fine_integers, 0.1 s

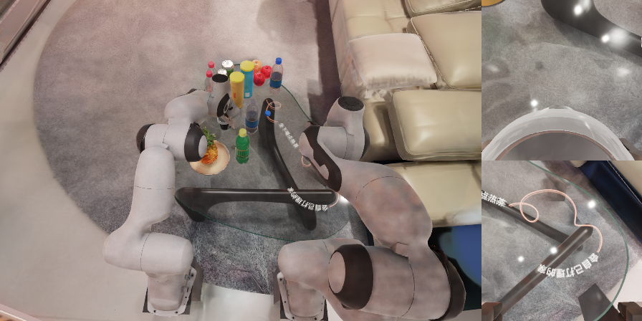R 362 -298 309, 0 0 -100, -64 -77 0, 78. L 714 97 46, -2 -2 -100, -70 -71 3, 61. Camera -181 -21 1175, 51 2 -86, 4 -100 0
36218,-29823,30887,-29520,10723,-73,7800,71411,9685,4579,28818,-11818,-100,6055

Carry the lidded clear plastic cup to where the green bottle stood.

36215,-29820,30881,-29509,10740,-103,7796,72189,9677,4175,28991,-12009,-54,5567
